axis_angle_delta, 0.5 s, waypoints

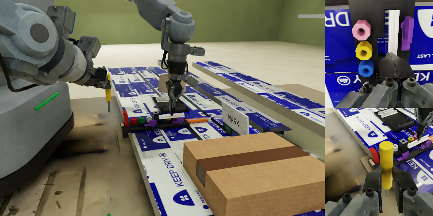R 237 -85 277, 23 84 -49, 97 -26 0, 13. L 418 115 124, -8 -3 -100, 25 -97 1, 0. Camera 379 -722 448, 1 94 -34, 100 -1 0

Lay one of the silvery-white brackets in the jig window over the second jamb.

right position: 0.0 0.0 0.0; rotation: 0.00 -0.99 -0.12 0.1; gripper: 0.0
left position: -0.1 -0.1 -0.8; rotation: 0.01 -0.92 0.39 1.9; gripper: 0.0
